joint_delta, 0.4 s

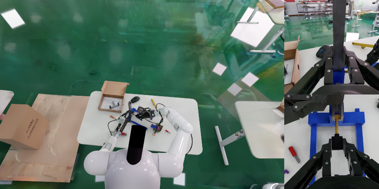R joints 98 -64 -77 60 -85 -50 46, 503 5 77, 23 56 -79, 91 -41 -2, 24. L joints -37 74 32 -47 -11 45 83, 531 78 129, 91 -41 -4, -41 -91 0, 20. Camera -116 -36 1495, 52 0 -85, 3 -100 1

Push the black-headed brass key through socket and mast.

R506471498478494503507488 L501498501497500494500488
